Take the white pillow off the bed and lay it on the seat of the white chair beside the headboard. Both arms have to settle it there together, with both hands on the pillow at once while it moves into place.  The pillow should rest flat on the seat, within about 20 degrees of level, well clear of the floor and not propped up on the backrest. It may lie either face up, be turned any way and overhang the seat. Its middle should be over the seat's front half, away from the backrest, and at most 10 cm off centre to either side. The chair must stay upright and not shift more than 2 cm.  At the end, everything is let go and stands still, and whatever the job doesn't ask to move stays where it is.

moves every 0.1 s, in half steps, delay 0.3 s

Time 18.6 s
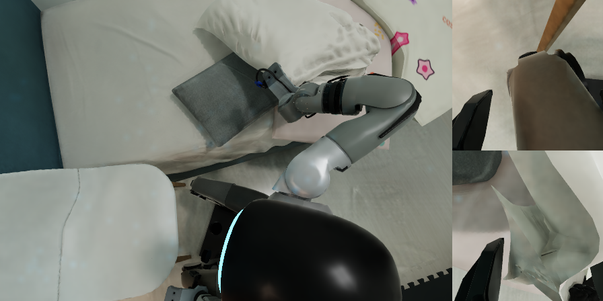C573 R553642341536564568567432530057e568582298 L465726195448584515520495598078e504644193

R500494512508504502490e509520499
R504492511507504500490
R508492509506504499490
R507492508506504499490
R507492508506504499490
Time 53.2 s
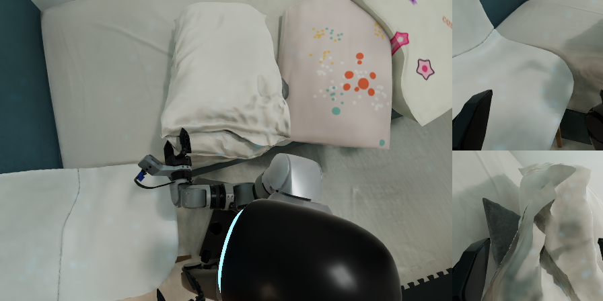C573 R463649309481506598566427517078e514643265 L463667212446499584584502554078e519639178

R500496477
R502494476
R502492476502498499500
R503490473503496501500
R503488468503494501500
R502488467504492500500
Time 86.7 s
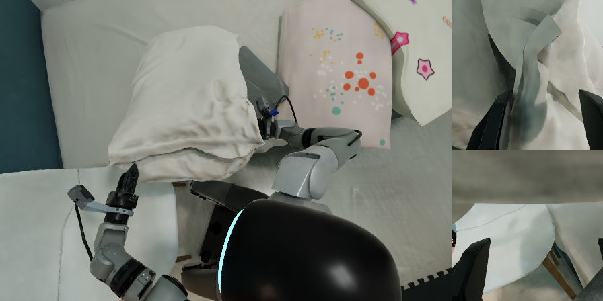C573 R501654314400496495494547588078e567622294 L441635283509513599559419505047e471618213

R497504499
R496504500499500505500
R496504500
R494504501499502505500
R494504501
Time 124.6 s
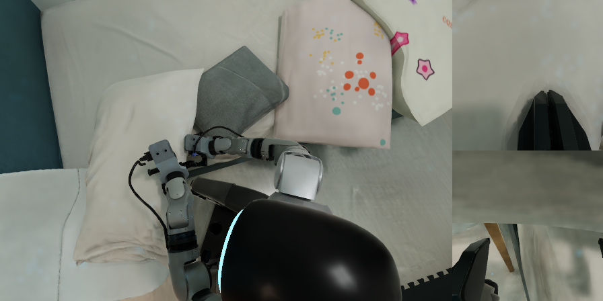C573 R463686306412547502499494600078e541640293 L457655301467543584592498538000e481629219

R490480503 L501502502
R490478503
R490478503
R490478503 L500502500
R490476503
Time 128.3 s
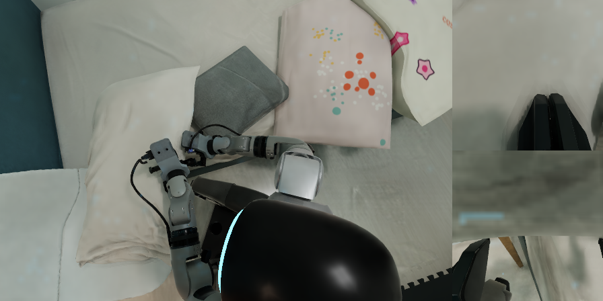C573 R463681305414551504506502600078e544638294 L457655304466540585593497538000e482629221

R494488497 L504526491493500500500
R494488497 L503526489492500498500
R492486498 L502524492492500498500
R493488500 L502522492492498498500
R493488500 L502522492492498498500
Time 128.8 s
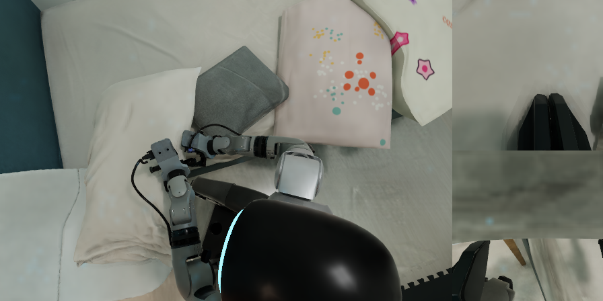C573 R463681305415552504507503600078e544638294 L457655304466539586593498537000e483630221

R495490499 L502522492492500498500
R495492499 L504522491494500497500
R496492500 L504522491494500497500
R496494500 L505522493494500497500
R496494500 L505522493492502498500
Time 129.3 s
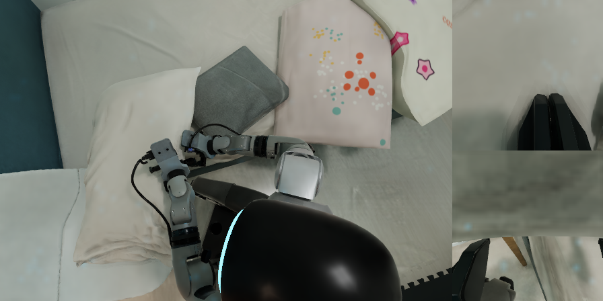C573 R463681305414552503506504600078e544638294 L457655304465538586592498538000e483630221

R496496500 L505522493492502498500
R497496499 L507524492492502498500
L507524492492502498500
R497498499 L507524492492502498500
R493492492 L504520484488502495500
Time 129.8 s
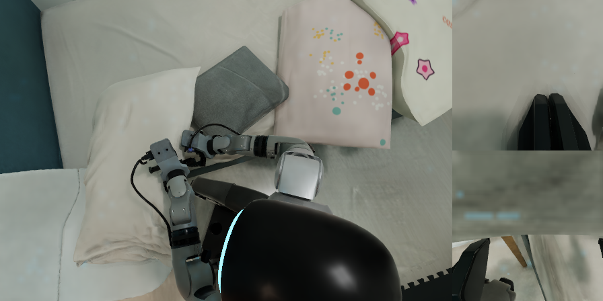C573 R463680305414551503506504600078e544638294 L456655304465538586592498539000e482630221

R490486483498498501500 L500516477484502496500
R489486481 L504516479484502496500
R490486478496498500500 L508518477484502493500
R488486475 L508518474483504491500
R485482470496498500500 L509516472482506492500
R485482470496496500500 L512516472483506491500
R487482473 L514516476485506490500
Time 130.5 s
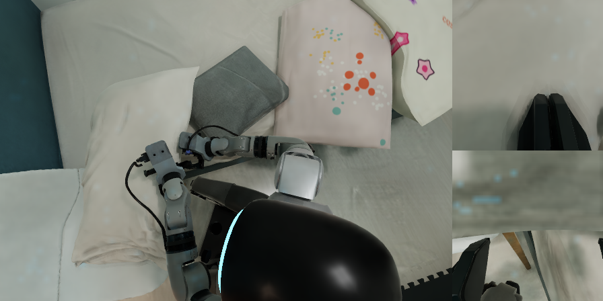C573 R461678302414551501505505600078e544638294 L453654300463542583592501540000e480629218

R488488470 L517520474488508491500
R488492468498500501500 L518524471488510491500
R489496465 L522526469491510492500
R489498465 L522528469490510490500
R489498465502498499500 L523528468490510490500
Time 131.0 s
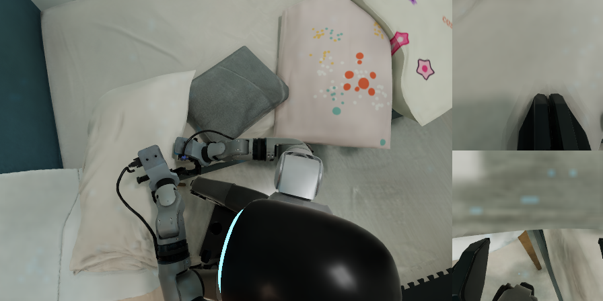C573 R459676296414552498503508600078e543639293 L450652294463548580591504540000e477627214

R489498465 L523528468490510490500
R489498465 L523528468491510489500
R491500464 L523528468491510489500
R491500464 L523528468492510491500
R489498465503498501500 L522530466492510491500
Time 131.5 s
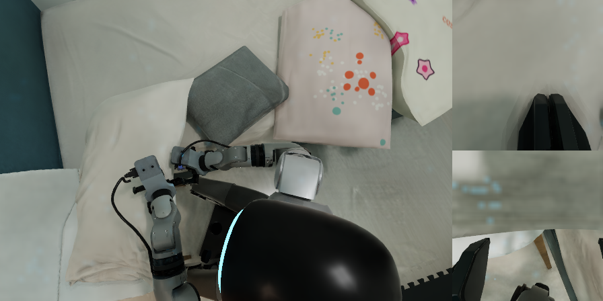C573 R458676288415553497503510599078e542641291 L449653287464550579592506539000e476627208

R489498465 L522528466492510491500
R489498465 L522528466491510489500
R492498474 L524526477491508489500
R492498474 L524528477491508489500
R490498471503498501500 L522528474493508488500
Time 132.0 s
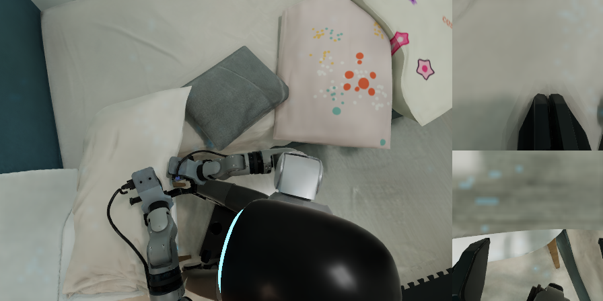C573 R457677281416554497502510599078e540642288 L448654280465551579593507536000e475627201

R491500464 L522528466493510488500
R490500462 L522528466491510489500
R490500462 L521530465491510489500
R490500462503500501500 L521530465492508491500
R492498474 L524526477494508490500
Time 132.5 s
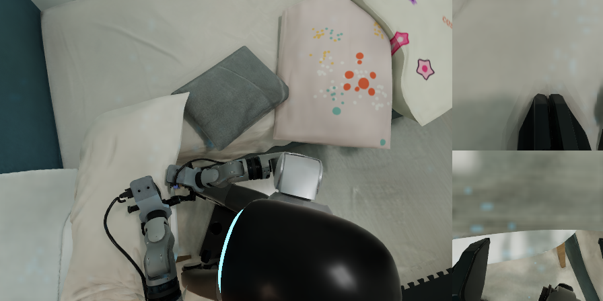C573 R456678276416554496502510599078e539643285 L448655275467553578594508534000e475626196

R491500473 L521528476494508490500
R491502468 L518530471492508491500
R490504462503498501500 L520530466492508491500
R490504462 L520532466492508491500
R491504459 L520532466492508491500
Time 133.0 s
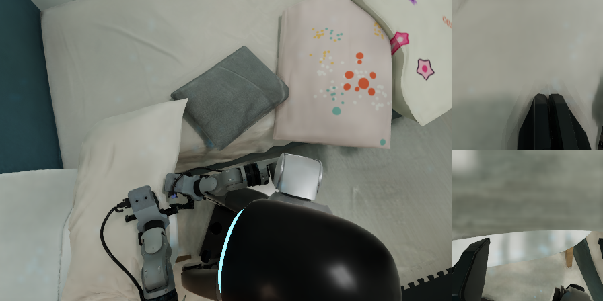C573 R455679270416555496502510599078e537645282 L447656269468554578594508532000e476625191

R491504459 L521532465494508490500
R494500469 L522528474494506490500
R494502469503498501500 L520530475495506491500
R492504466 L518532471493506492500
R491506459503496501500 L517534465493506492500
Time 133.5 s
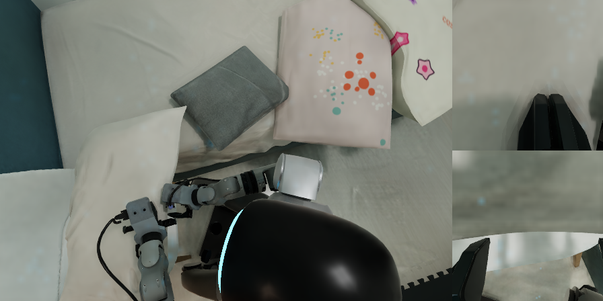C573 R454681264417556496502510599078e535646278 L446658262470555578595509531000e477624186

R491506457 L518536462492506491500
R493506456 L518536462492506491500
R492506454503496501500 L517536461492506491500
R494502465 L516532472493506492500
R494502462 L515532470493504492500
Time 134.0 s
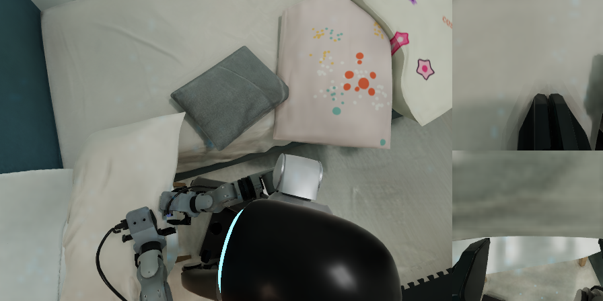C573 R453683258417556496502510600078e533646275 L446660257470555578595510529000e479623182

R495504459 L515534466493504492500
R493506451 L514536460492504491500
R491506448503494501500 L508538458493504492500
R492504445503494501500 L506538455492502493500e518506483
R492500445502492503500 L505536456490500494500
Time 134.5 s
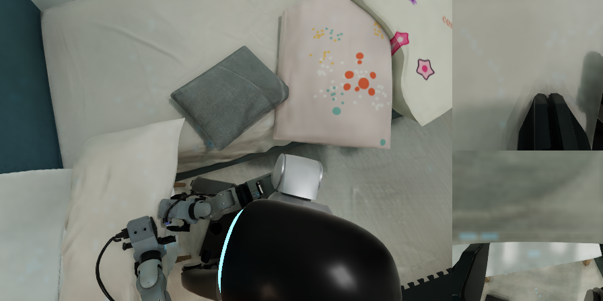C573 R452685254418557497503509600078e531647272 L447662252472555579596510527000e481623178

R492494449500492504500 L502530460490500494500
R491496452500492504500 L500532463491498496500
R492498454500492504500 L501534465492498498500
R495500455500490504500 L501536465492496498500
R496500454500490504500 L503536466491496496500
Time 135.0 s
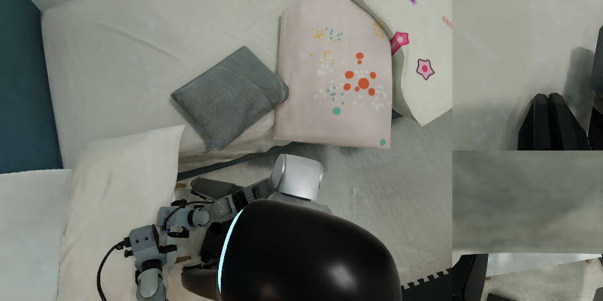C573 R452689250419559499504508600078e529647269 L448666247476556579597509523000e483623176

R497500455502490503500 L503536466491496496500
R497500455502490503500 L504536467491498496500
R497500455502490503500 L503534468489498497500
R498500457502490503500 L504534470489496497500
R499500459501490502500 L505534472491496496500
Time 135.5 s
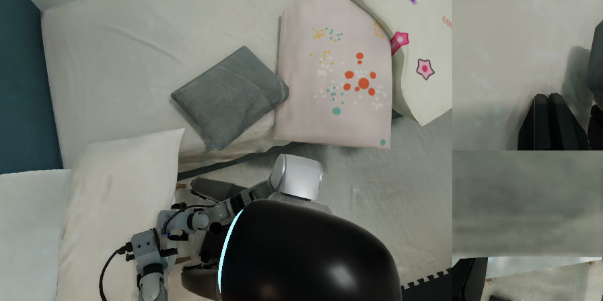C573 R451691248419558499504508600078e527646267 L448668245475555580597510523000e485624175

R500498461501490502500 L503534473491496496500
R500498461501490502500 L503534473491496496500
R500500461501490502500 L505536472488496495500
R502500460501490502500 L505536472488496495500
R502500460501490502500 L505536472490496494500
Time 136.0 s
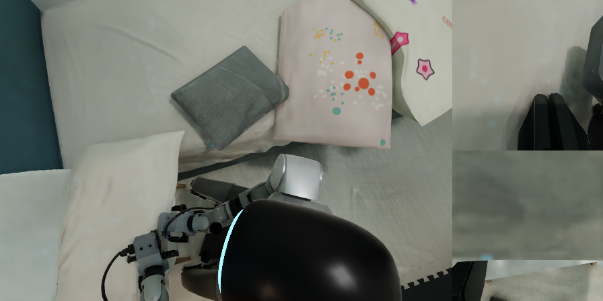C573 R451693246418558499504507600078e526646266 L448670244475554580597511523000e485624175

R502500460501490502500 L505536472491494496500
R502502460501488502500 L505536472489494497500
R502502460501488502500 L505536472488496495500
R503502461501488502500 L505538472488496495500
R503502461501490502500 L505536472490496494500
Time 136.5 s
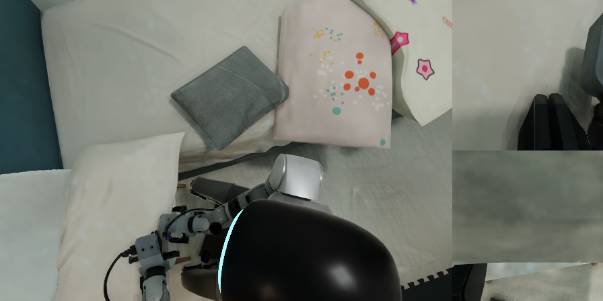C573 R451694246418557499504507600078e525646265 L448671243474554580597512523000e486625175

R503500461501490502500 L505534472490494494500
R504498463503490501500 L506532474490494494500
R505496465502490499500 L504530475488496495500
R505496465502490499500 L504528475490496494500
R505496465502490499500 L504528475489496493500
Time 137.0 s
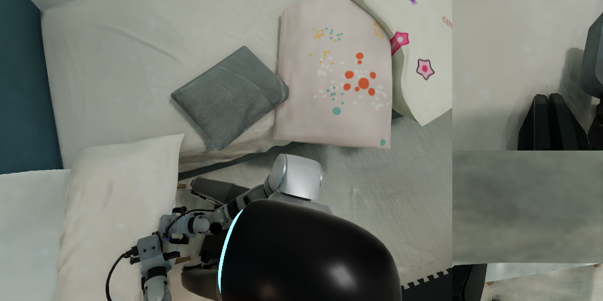C573 R450696245417556499504508600078e524646264 L448673243474553580596513523000e487626175

R505496465502490499500 L504528475489496493500
R504494467501490502500 L504528475489496493500
R505496469500490500500 L505528476490496494500
R504496470500490500500 L505528476490496494500
R504496470500490500500 L505528476490496494500
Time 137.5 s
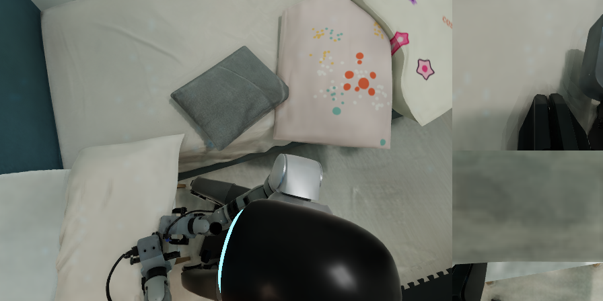C573 R450696244418557499504507600078e524645264 L448673242473553580596513523000e487626175

R504496470500490500500 L505528476489496493500
R504496475500492500500 L505528476489496493500
R503498477500492500500 L505528476489496493500
R503498477500492500500 L505528476490496494500
R503498477500492500500 L505528476490496494500
R504498479500494500500 L505526476490496494500
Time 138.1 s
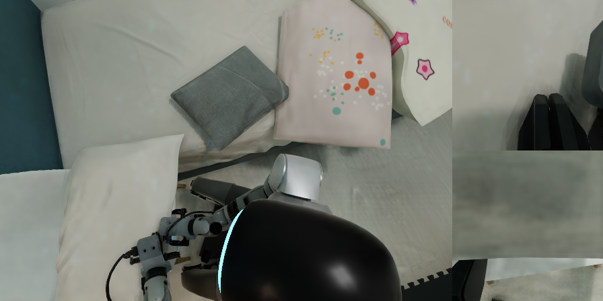C573 R450695243417556498503507600078e524645263 L448673242473554580596513523000e487626175

R506498474500490500500 L507526473490494494500
R506498471500488500500 L510526469490494494500
R510498465500484500500 L512526461489494493500
R511498464500482500500 L511524459489494493500
R510496465500482500500 L511522459490494494500
R507496468501484502500 L510522465493492495500
R506498471501484502500 L513522467493494495500
R506498471501484502500 L513522467492494493500
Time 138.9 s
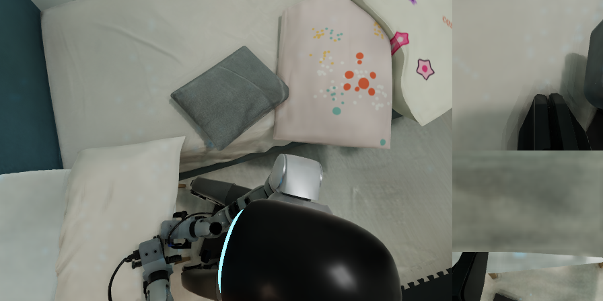C573 R452696240418557493497507600078e524646263 L449674239472555579596513525000e488625173

R506498471500484500500 L512522468492496493500
R506500471500486500500 L511526471492496493500
R506502474500488500500 L510528473492496493500
R505504476500488500500 L508530474492496493500
R505506476498490501500 L508532474492494493500
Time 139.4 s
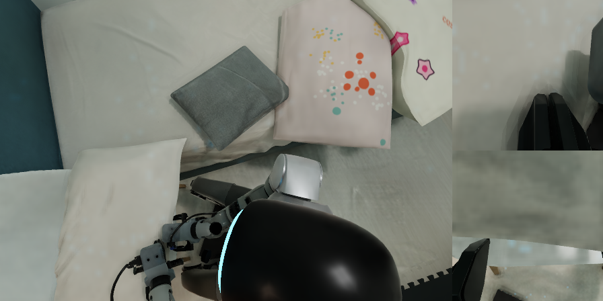C573 R453696238419557489491507599078e525646264 L450674237470555578595514527000e490625171

R503506477500490500500 L508532474492494493500
R504506479500492500500 L508532474490496494500
R502506480500492500500 L507532475490496494500
R503508482500492500500 L508534474490496494500
R505508481500492500500 L506532474490496494500
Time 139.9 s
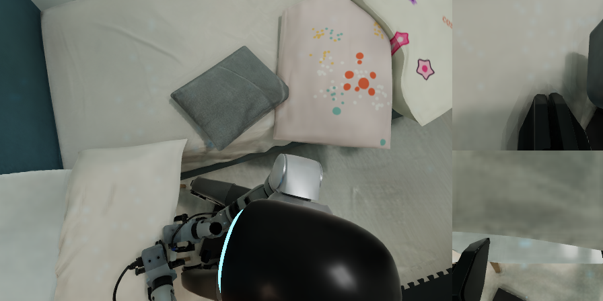C573 R453697237419557486488507599078e524646264 L451675236469554578595513529000e490625171

R503506482 L506532474490496494500
R502506483 L506534474490496494500
R503508485 L507534475490496494500
R504506484 L506532474488496495500
R504504484 L506530474488496495500
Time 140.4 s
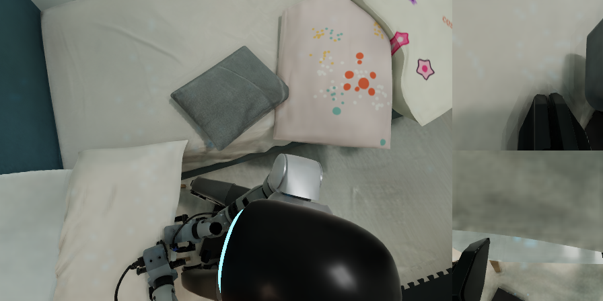C573 R454699236419556485486507599078e523645263 L451676236470554579595512528000e491626172

R504502484 L506530474490496494500
R504502484 L506528474490496494500
R505500485 L506528474490496494500
R505500485 L506528474488496495500
R504500486 L504528475488496495500
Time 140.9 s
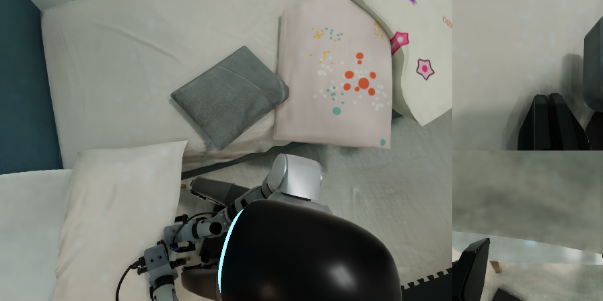C573 R453700236419556484486507599078e522645263 L451677236470553579595513528000e491627172

R503500489 L507528475490496494500
R504500491 L507528475489496493500
R502500492 L504526475489496493500
R502500492 L505526476489496493500
R508502491 L510526473490494494500
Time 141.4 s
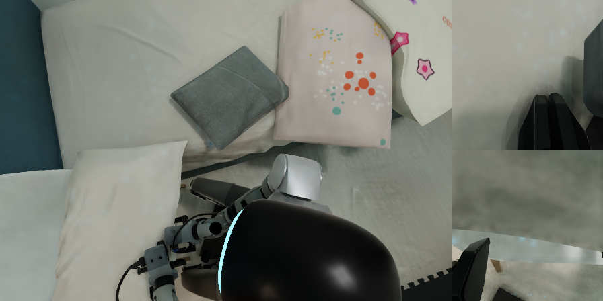C573 R454700236419556484485507599078e522645263 L451677236470553579595513528000e491627172

R513500490499496498500 L516526472490494494500
R517500490499494498500 L521524472490494494500
R520500495500494500500 L524524473487496494500
R519502501502496499500 L527524475489496493500
R518504503503498498500 L527522478492498493500
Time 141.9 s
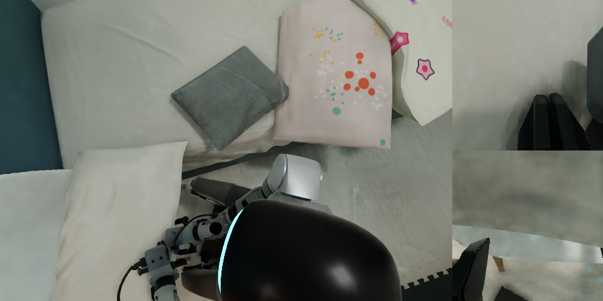C573 R455699234419556482483508598078e523645262 L452677236468553578595513530000e491627172

R516510507503498498500 L528524480492500493500
R515512510 L529526481492500493500
R515514510503500498500 L529528481493500492500
R518516511 L527528482492502491500
R514516513505500497500 L525526483492502491500
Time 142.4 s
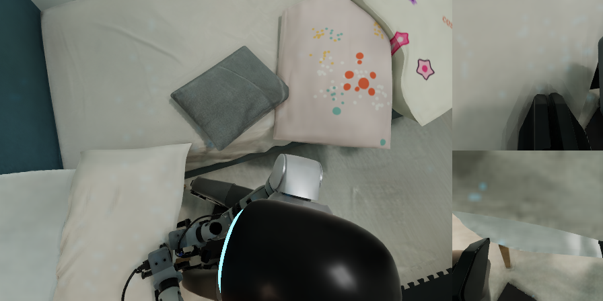C573 R457698232420555477478509597078e526646263 L453678234465554576594514532000e493626170

R512518514 L525530483491502492500
R512520514 L523532484493502492500
R512522514 L523532484493500492500
R510522513 L520532482493500492500
R509520511 L520532482491500492500
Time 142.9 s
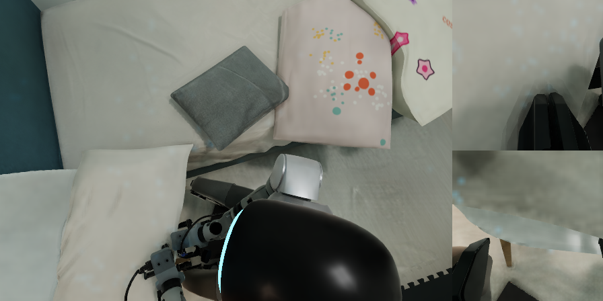C573 R459699231420555475476509597078e526646263 L454679233465555576593514532000e494626170

R507520512 L519534480491500492500
R508520514 L517534481491500492500
R507520512 L517534481492500493500
R507520512 L514532480492500493500
R507516512 L514530480492500493500
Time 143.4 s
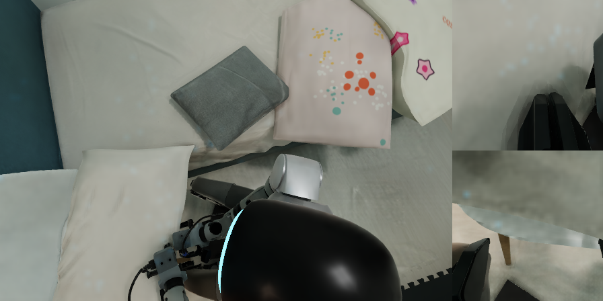C573 R459701231420555475476508597078e525646263 L456680234466555577594514532000e494627170

R507514512 L514526480492498493500
R505512513 L511524480490498494500
R505512513 L511524480490498494500
R507512512 L511524480492500493500
R505510513 L512522481492500493500
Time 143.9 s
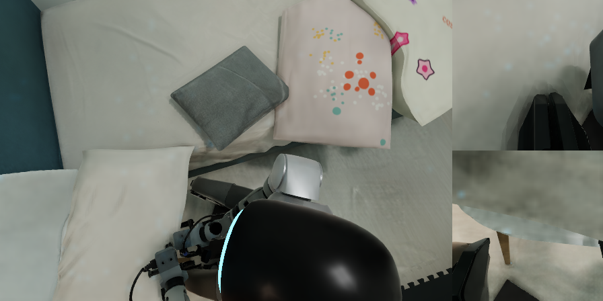C573 R459702231420555476476508597078e523645262 L456682234467554577594513532000e494628171

R505510513 L512522481492500493500
R504508511 L511520482493498495500
R506508510 L511522482492498493500
R506508510 L511518482492498493500
R505508509 L511516482492498493500
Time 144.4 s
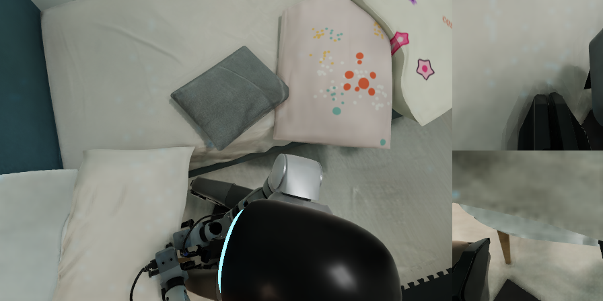C573 R460703231420555475476508597078e523645262 L456682234467554577594513531000e495628171

R506510506 L511508482493498495500
R507510505 L508504482493498495500
R512512505501498497500 L507496484494498497500
R514512504 L505490488
R525514507 L503480489
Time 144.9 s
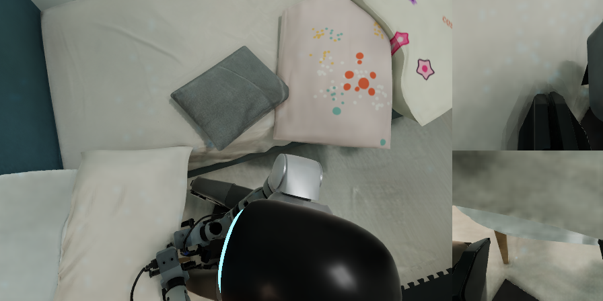C573 R460703232420555477477507597078e523645262 L457682233468556576594513531000e495627170

R533514509500494496500 L502468492
R540516509500494493500 L501460497
R537518504500492493500 L501462502
R536518502500492493500 L502464499
R539518508500492493500 L502462496
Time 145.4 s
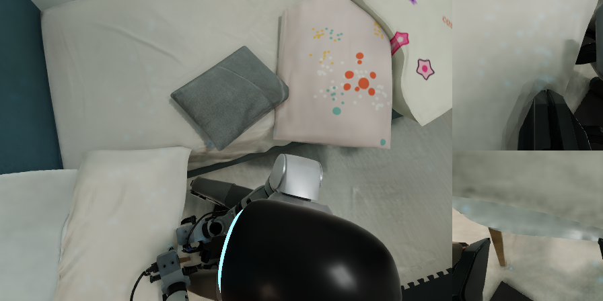C573 R461703235418553477478507597078e526646264 L459680230469561573594512530000e495623167

R540516509499492491500 L503460494
R539516508499492491500 L504460495505496501500
R534518503501494490500 L502468499
R533518504501494490500 L502468496
R534516508501494490500 L504468491
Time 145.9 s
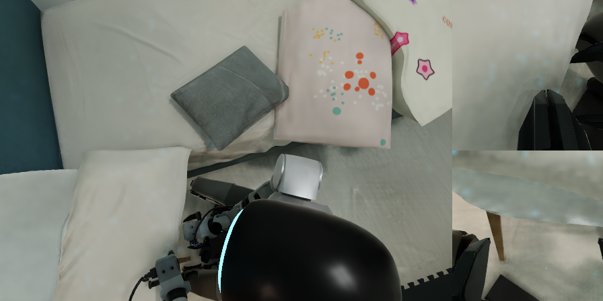C573 R466703237419552475475507596078e531647267 L461674228469561573594512531000e495618164

R537516513501494490500 L506464487504496502500
R536516511499494491500 L505462493504496502500
R533516509499494491500 L504462495504496502500
R533516509501494490500 L504466495505496501500
R532516507501494490500 L504472495505496501500
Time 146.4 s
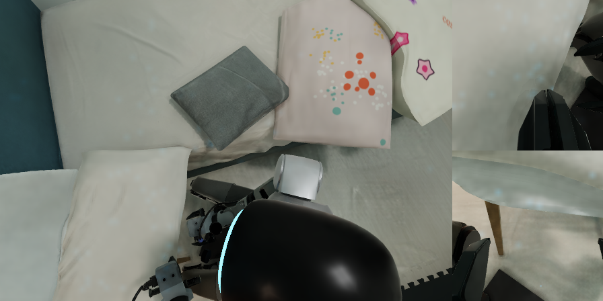C573 R469702240419552473472507596078e535647270 L463669225467561572594512533000e497612161

R532518507500494488500 L502472496506498503500
R532518507499496489500 L501474497505498504500
R532518507499496489500 L500474496
R529520506499498489500 L501476497
R527518507499498489500 L501478497
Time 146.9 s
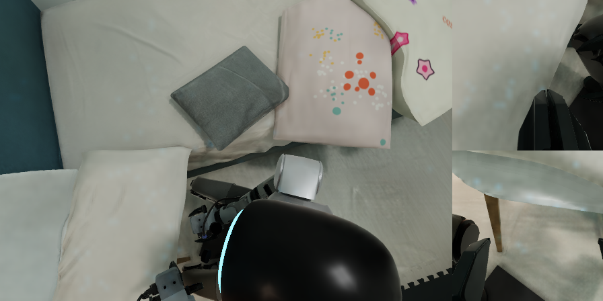C573 R471701242420552471469506595078e538646273 L464664223466561572593511535000e498606159

R527518507500498488500 L502480499
R529518506500498488500 L502482499504496502500
R528520505500498488500 L500482500
R528522505500498488500 L499482498
R528522505500498488500 L499484498
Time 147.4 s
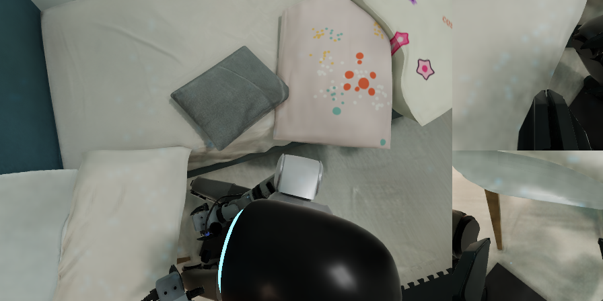C573 R472701243420552470468506595078e539646274 L465661221465561571593512535000e498602159

R529522506499498489500 L499484498
R529520506499498489500 L500484500
R526520506499498489500 L500486500
R526520506500498488500 L500486500
R526520506500498488500 L499486498
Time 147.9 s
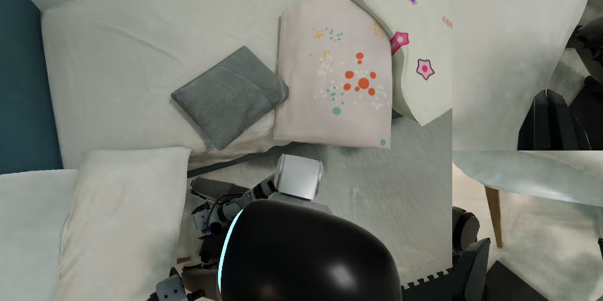C573 R474701244420552469467506594078e540646275 L466659220464561571592512536000e498599159

R529520506500500488500 L499484498
R529522506499500487500 L499484498503498501500
R527522507499498487500 L500486500
R525522507500498488500 L500490500
R525522504500500488500 L498492501
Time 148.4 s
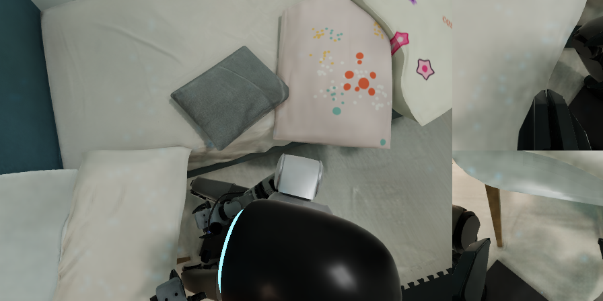C573 R474700245420551468466506594078e541645276 L466657219464561571592512536000e498596159

R524522502500500488500 L497492502
R524522502500500488500 L497494502
R523522503500500488500 L497494502
R518518503499500491500 L498496501
R513512502499500494500
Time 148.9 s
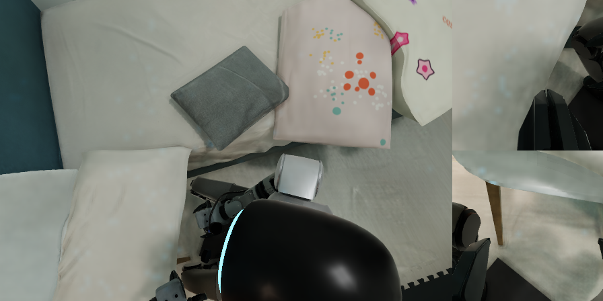C573 R475700245421552468466506594078e542645277 L467656219464560571592512537000e498595159

R508506502
R503502501
hold
hold
hold
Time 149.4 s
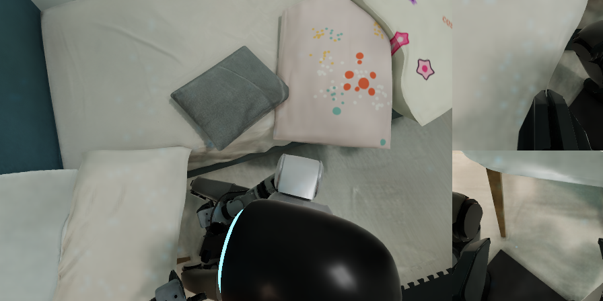C573 R478703245423555468466508594078e542645276 L466656219463559571592512537000e498595159

L500500500500498500540
L500500500500498500540
L500500500500500500540
L500500500500500500540
L500500500500500500534
L500500500500500500518
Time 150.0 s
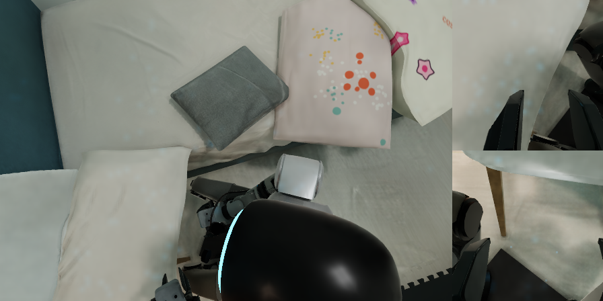C573 R478703245423555468467509594078e542645276 L466656219462559571592512538038e498595159

L500500500500500500506
hold
hold
hold
hold
